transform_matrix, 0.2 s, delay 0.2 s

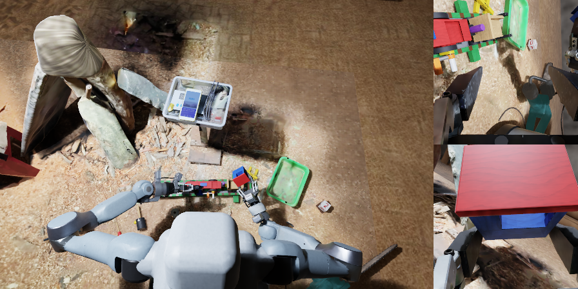R 390 -150 325, 91 42 4, 36 -82 44, 64. L 337 72 267, 17 -87 -46, -13 -48 87, 66. Camera 25 -30 1568, 40 1 -92, 3 -100 0
right matrix: -0.212 0.361 0.908 0.390 0.383 -0.824 0.417 -0.150 0.899 0.436 0.037 0.325; gripper: 0.064
left matrix: 0.977 -0.126 0.172 0.337 0.091 -0.483 -0.871 0.072 0.193 0.867 -0.460 0.267; gripper: 0.066

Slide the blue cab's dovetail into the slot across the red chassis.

right matrix: 0.024 0.260 0.965 0.389 0.251 -0.936 0.246 -0.151 0.968 0.237 -0.088 0.308; gripper: 0.023
left matrix: 0.903 -0.406 0.144 0.350 -0.073 -0.475 -0.877 0.086 0.424 0.781 -0.458 0.235
